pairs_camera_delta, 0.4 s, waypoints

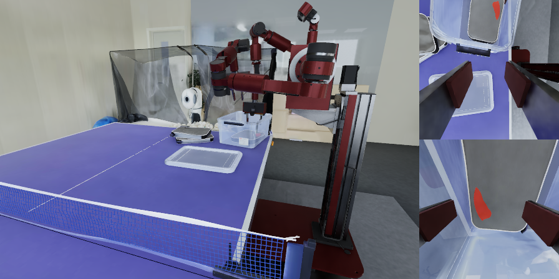R 319 -123 1626, 1 96 29, -86 -14 50, 90. L 170 -246 1327, 20 84 51, 93 1 -38, 42. Camera 482, 0 -96 -29

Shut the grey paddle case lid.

R: position x=-16 y=-93 z=-18 rotation rx=-0.3 ry=-0.2 rz=-0.2 grip=-1 | L: position x=+1 y=+3 z=+1 rotation rx=+0.1 ry=-0.1 rz=-0.2 grip=-1
